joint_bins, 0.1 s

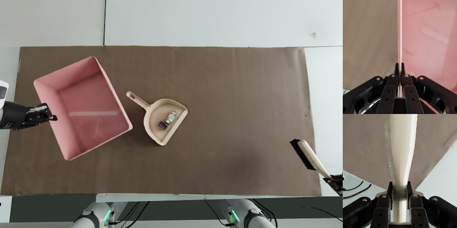R joints -35 -31 -4 -151 -12 115 -62, 254 -652 143, -16 -7 -98, 50 -87 -2, 21. L joints -23 -14 21 -118 -1 108 -27, 504 424 242, 2 -10 -99, 47 -87 10, 5. Camera 456 -1 756, 12 0 -99, -1 -100 0

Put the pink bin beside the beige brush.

128 128 128 128 128 128 128 0 125 126 121 126 127 128 117 0
